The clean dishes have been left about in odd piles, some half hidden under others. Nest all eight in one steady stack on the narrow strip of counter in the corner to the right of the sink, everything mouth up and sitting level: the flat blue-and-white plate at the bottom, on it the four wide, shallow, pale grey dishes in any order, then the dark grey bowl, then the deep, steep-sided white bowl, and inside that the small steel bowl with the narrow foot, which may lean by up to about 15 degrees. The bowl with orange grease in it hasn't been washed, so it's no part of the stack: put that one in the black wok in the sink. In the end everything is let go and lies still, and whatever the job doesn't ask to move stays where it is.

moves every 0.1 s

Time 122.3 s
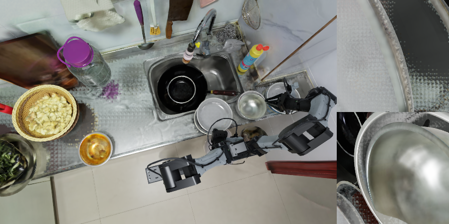C576 R623739320438572533562570465021 L560755286500574567500567426005

L491502497503499503496
L491502497503499503496
L491502497503499503496
L491502497503499503496
L491502498503499503496
L491502498503499503496
L493501499
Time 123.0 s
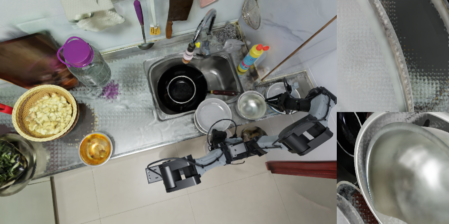C576 R623739320438572533562570465021 L559756286498573569499569427005

L495500499
L495500499
L496500499
L496500499
L496500499
L496500499
L496500499
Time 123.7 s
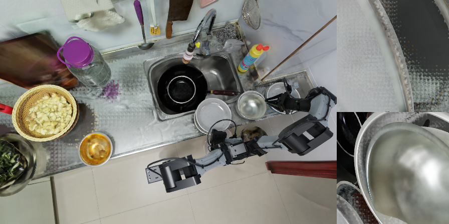C576 R623739320438572533562570465021 L558756286498572569499569428005

L496500499
L497500500
hold
hold
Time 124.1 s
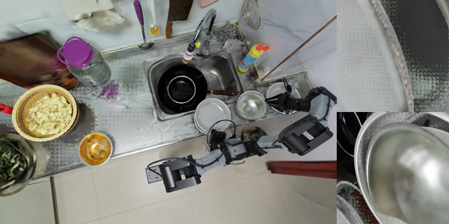C576 R623739320438572533562570465021 L557756286497572569498569428005

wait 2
L499503499500500496496
L498507498500500494496
L497508498500500493496
L499505498499500494496
